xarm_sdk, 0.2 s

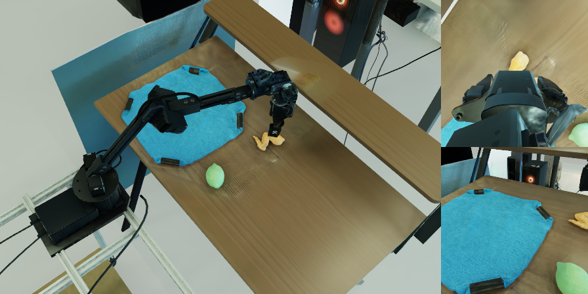R 425 -137 72, 0 4 -100, -69 -72 -2, 56. Camera -90 -608 980, 33 45 -83, 80 -60 0
arm.set_servo_cartesian([425.2, -137.4, 71.8, -178.6, 1.4, -43.9])
arm.set_gripper_position(850)

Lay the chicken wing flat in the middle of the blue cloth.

arm.set_servo_cartesian([428.1, -144.4, 59.1, -178.9, 0.7, -45.4])
